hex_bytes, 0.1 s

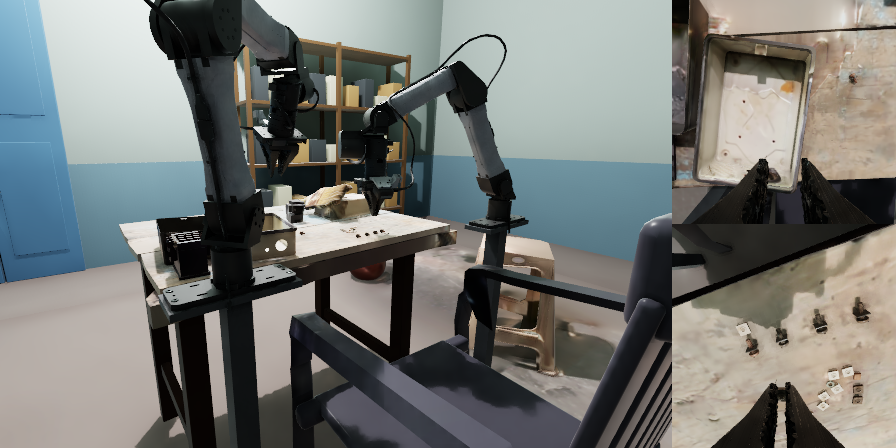R 105 182 935, 0 100 1, -95 0 -30, 8. L -137 60 795, -21 93 30, 84 1 54, 22. Camera 245, 0 23 97, 100 0 0

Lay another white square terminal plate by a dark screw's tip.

84C7F580B80C7FD72CFFF800800800800800800C72
